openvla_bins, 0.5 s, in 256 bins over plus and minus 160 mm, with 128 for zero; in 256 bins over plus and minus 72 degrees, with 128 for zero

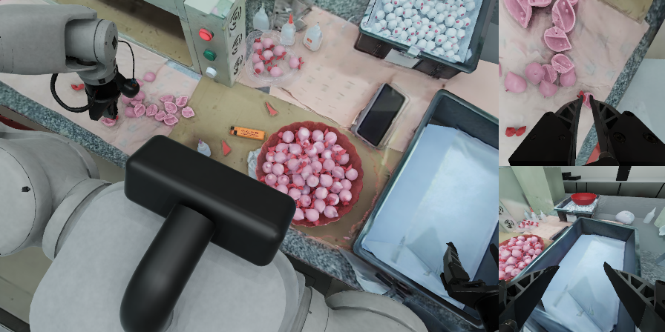R 413 152 674, 7 -65 76, 99 12 1, 82. L -336 -129 900, -14 42 90, -13 89 -44, 16. Camera 875, 0 -25 -97

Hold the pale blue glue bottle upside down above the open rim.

128 128 128 128 128 128 255 130 122 114 128 128 128 52
